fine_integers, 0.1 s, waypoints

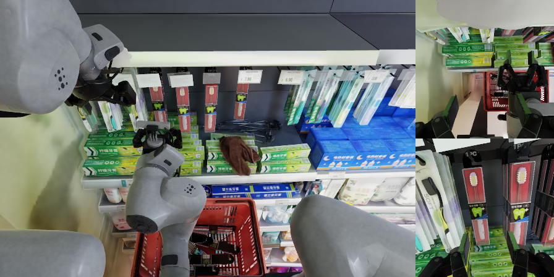R 446 110 244, 100 -3 -2, -3 -100 -5, 62. L 345 211 377, 46 0 -89, 1 -100 0, 88. Camera -151 0 733, 73 -5 -68, -5 -100 1
44582,10953,24444,-22360,867,-21876,6179,34536,21141,37734,-30512,-94,-7421,8759

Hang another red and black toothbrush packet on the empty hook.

47750,12570,24705,-22286,361,-22313,6136,34538,21141,37740,-30512,-94,-7423,8760
